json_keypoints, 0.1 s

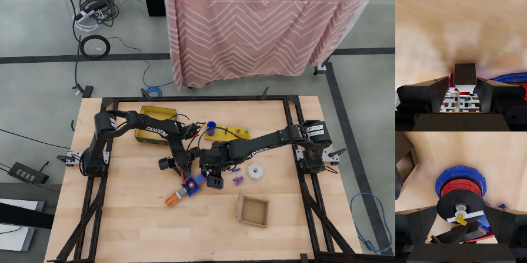R -13 -34 51, 5 33 -94, -99 15 0, 65. L -15 79 15, -68 -25 -69, 34 -94 0, 40. Camera -299 27 1019, 43 -1 -90, -2 -100 0
{"right": {"points": [-18.4, -73.4, 163.7, 29.6, -40.6, 50.4, -54.7, -27.4, 50.7]}, "left": {"points": [67.5, 108.8, 97.3, -4.2, 50.7, 14.9, -24.9, 107.3, 15.0]}}

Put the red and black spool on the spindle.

{"right": {"points": [-18.0, -73.4, 160.7, 9.8, -37.4, 47.4, -34.8, -30.6, 47.6]}, "left": {"points": [67.2, 108.8, 97.3, -11.4, 69.6, 15.0, -18.2, 88.4, 15.0]}}
